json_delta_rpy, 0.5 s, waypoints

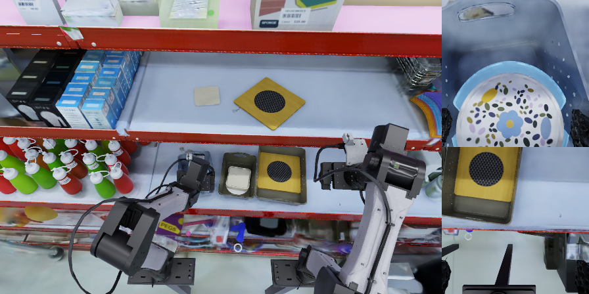R 192 -275 310, 42 1 -91, -1 -100 -2, 94. L 325 133 63, 68 -1 -73, -3 -100 -1, 88. Camera -134 39 930, 56 1 -83, 1 -100 0

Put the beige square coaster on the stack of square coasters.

{"right": {"position": {"x": 0.0, "y": 0.1, "z": 0.1}}, "left": {"position": {"x": -2.3, "y": -1.2, "z": 34.3}}}
